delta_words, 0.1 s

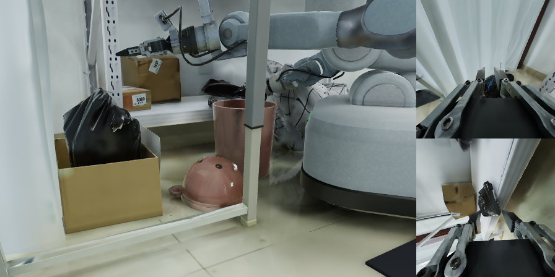R 121 179 1384, -79 38 49, 33 92 -20, 50. L -214 2 869, -98 18 -1, -1 0 100, 20. Camera 415, 0 24 97, 100 0 0

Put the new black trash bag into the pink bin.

R down 10 near 1 tipaway 0 open 27 L right 0 tipaway 0 close 1
